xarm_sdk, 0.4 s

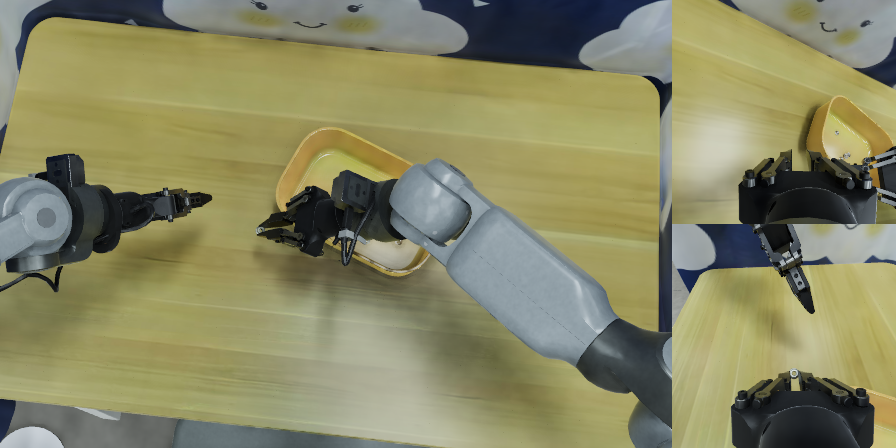R 475 101 83, 0 71 -70, 100 -1 -1, 12. L 499 188 121, 43 -51 -74, 2 -82 57, 21. Camera 114 -41 1333, 29 3 -96, 11 -99 0
right.set_servo_cartesian([474.6, 101.4, 83.2, -179.3, -45.5, 88.8])
right.set_gripper_position(117)
left.set_servo_cartesian([499.0, 188.1, 120.8, 142.5, -20.1, 15.9])
left.set_gripper_position(198)

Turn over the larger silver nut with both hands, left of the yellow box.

right.set_servo_cartesian([475.4, 132.8, 60.7, -180.0, -33.6, 90.3])
right.set_gripper_position(57)
left.set_servo_cartesian([506.0, 215.7, 107.9, 160.1, -23.6, 8.5])
left.set_gripper_position(204)
